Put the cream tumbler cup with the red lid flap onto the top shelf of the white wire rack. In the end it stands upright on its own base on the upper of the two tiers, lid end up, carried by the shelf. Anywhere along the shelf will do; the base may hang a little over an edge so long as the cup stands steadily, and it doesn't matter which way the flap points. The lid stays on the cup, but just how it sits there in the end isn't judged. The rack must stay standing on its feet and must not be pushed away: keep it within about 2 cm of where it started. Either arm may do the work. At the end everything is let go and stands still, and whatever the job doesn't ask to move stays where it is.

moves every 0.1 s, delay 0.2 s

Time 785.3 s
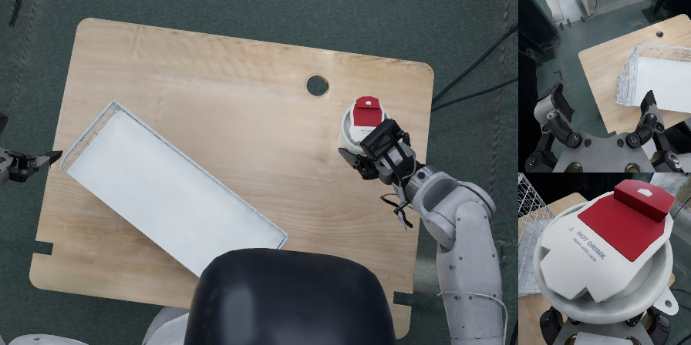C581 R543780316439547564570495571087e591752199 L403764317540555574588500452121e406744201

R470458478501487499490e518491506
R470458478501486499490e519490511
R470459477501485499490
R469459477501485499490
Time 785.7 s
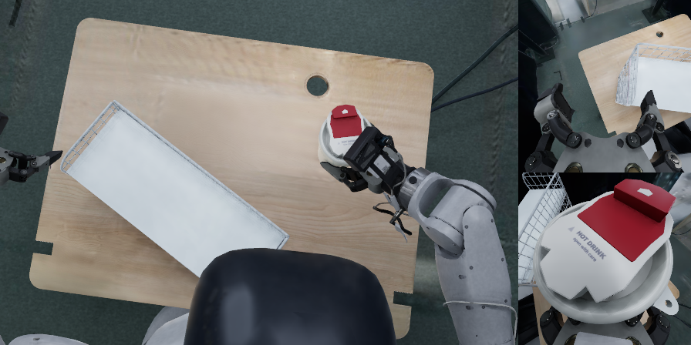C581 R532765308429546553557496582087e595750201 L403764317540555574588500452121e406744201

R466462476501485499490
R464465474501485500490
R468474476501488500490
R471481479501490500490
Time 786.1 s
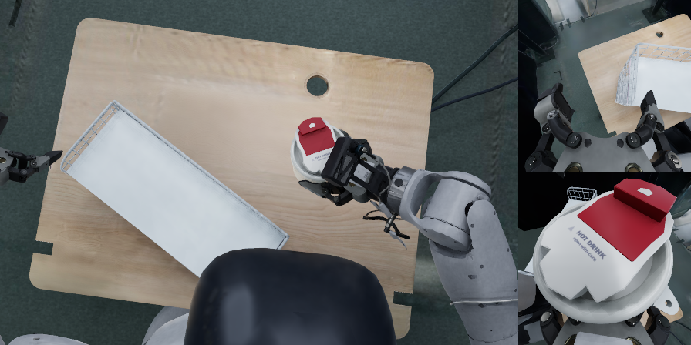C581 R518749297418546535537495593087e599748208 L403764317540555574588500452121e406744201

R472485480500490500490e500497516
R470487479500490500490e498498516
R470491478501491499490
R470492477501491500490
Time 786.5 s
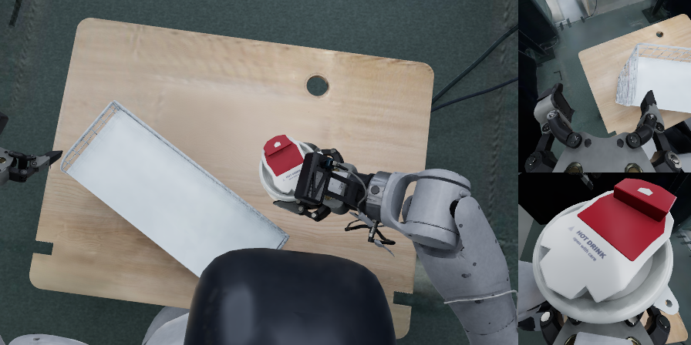C581 R506744289415547523524495597087e598747214 L403764317540555574588500452121e406744201

R469494477500491501490
R469497477500491501490
R468499476500491500490
R469503476500492500490
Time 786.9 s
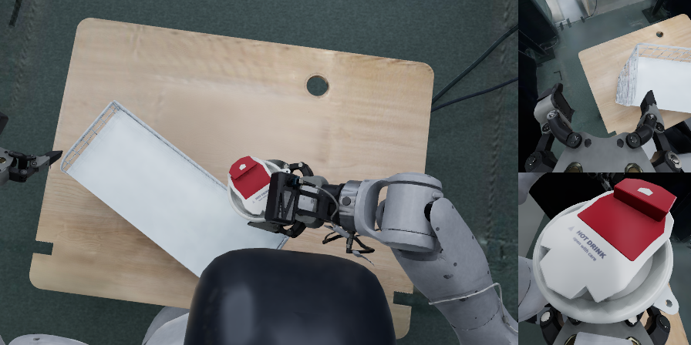C581 R494742281413547513512495599087e594749218 L403764317540555574588500452121e406744201

R469506477500492501490
R469508477499492501490
R473516480499494500490
R476524482500495500490
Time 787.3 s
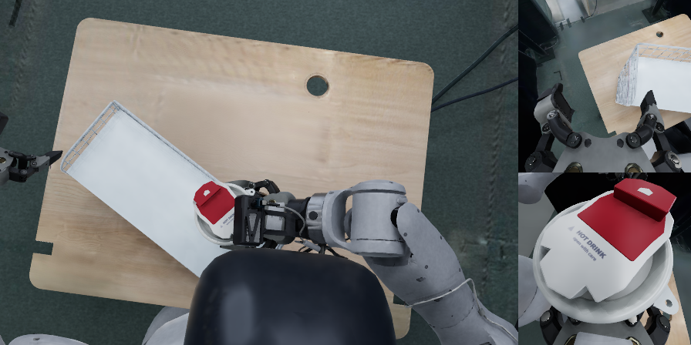C581 R484744274412546505502494600087e589751219 L403764317540555574588500452121e406744201

R479527483499496500490
R486516488498497501490
R493515493e502500498
R496518497e506498498
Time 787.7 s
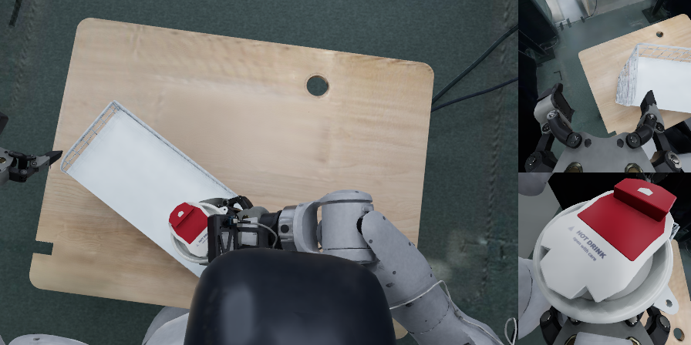C581 R476753268411546500497494600087e585754217 L403764317540555574588500452121e406744201

R498523496
R498517497
R498514497
R498511497e506497502
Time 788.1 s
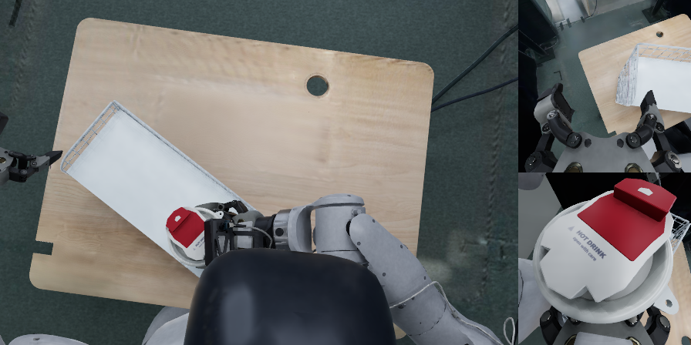C581 R475760268411546500496494600087e586753217 L403764317540555574588500452121e406744201

R498509497e508496504
R500510499
R500508500
R499507499
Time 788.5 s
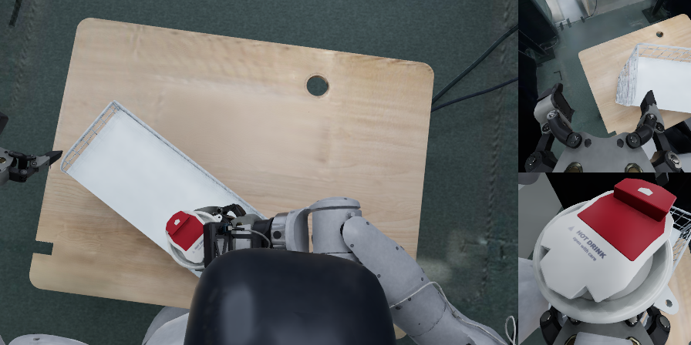C581 R475763267411546500497494600087e587753217 L403764317540555574588500452121e406744201

R499508498e506497504
R499506498e508495506
R501504499
hold
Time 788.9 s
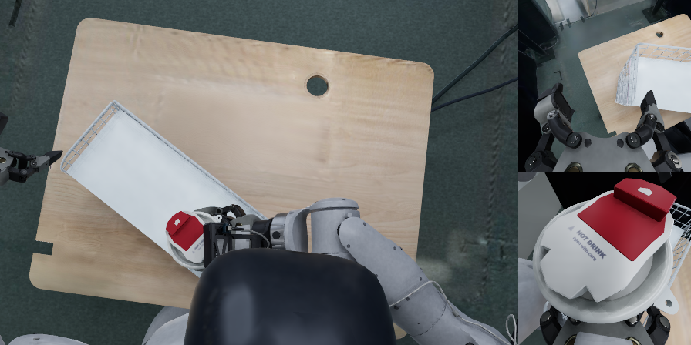C581 R475765267411546499496495600087e588752217 L403764317540555574588500452121e406744201

hold
hold
R499500500500500499534
R500500500500500499534
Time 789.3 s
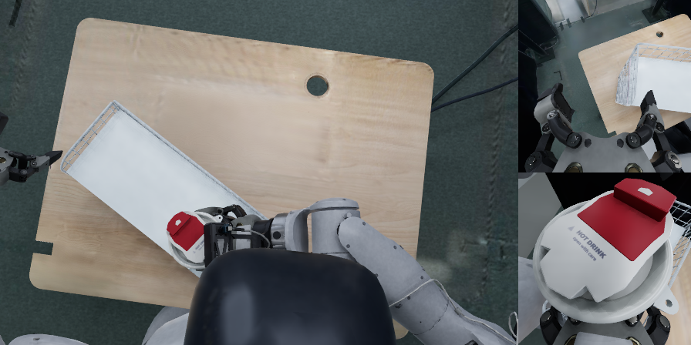C581 R475765267411546499496494600089e589752218 L403764317540555574588500452121e406744201

R500500500500500500529
R500501500500500500510
hold
hold
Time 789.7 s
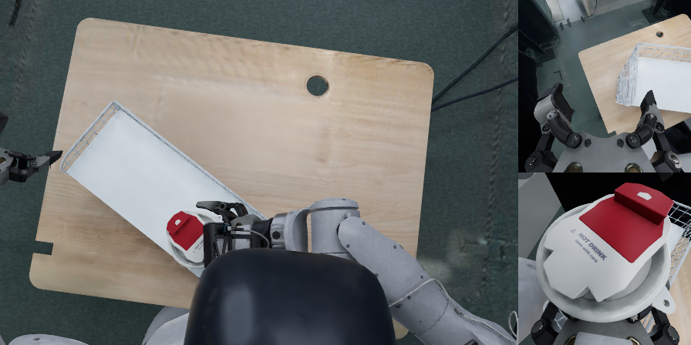C581 R475765267411546499496494600119e590751218 L403764317540555574588500452121e406744201

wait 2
R511495500
R522489501
R535478503
R542471504
R542463505
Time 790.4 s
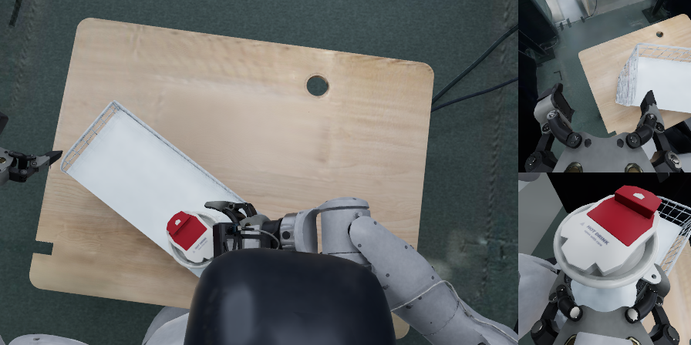C581 R484759266411545498496496600119e597747217 L403764317540555574588500452121e406744201

R538459505e537470506
R528462504e529473508
R520468504
R510482502
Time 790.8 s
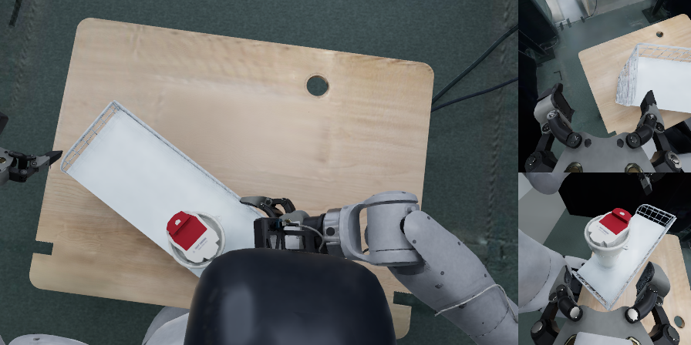C581 R497744267411546498496496600119e607739218 L403764317540555574588500452121e406744201

R504494503
hold
hold
hold
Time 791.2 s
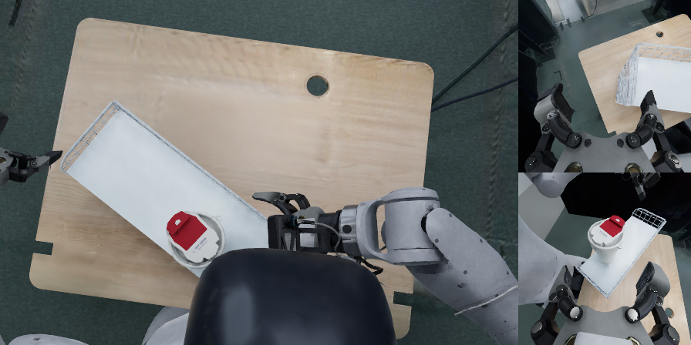C581 R498741268411546499496494600119e611736219 L403764317540555574588500452121e406744201

hold
hold
hold
hold
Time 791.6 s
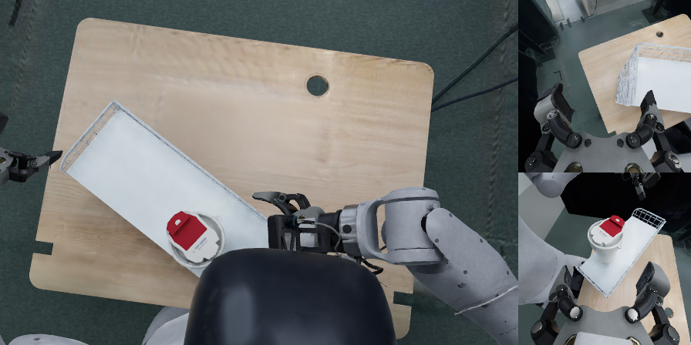C581 R498740268411546499496494600119e611736219 L403764317540555574588500452121e406744201

hold
hold
hold
hold
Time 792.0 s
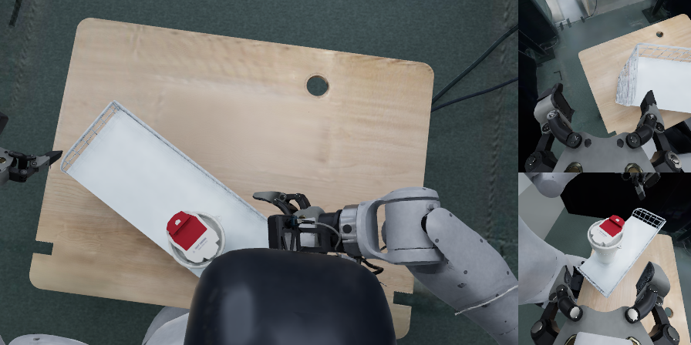C581 R498741268411546499496494600119e611736219 L403764317540555574588500452121e406744201

hold
hold
hold
hold
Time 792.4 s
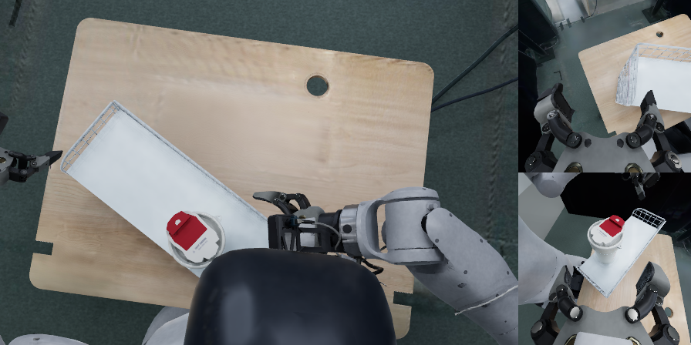C581 R498741268411546499496494600119e611736219 L403764317540555574588500452121e406744201

done
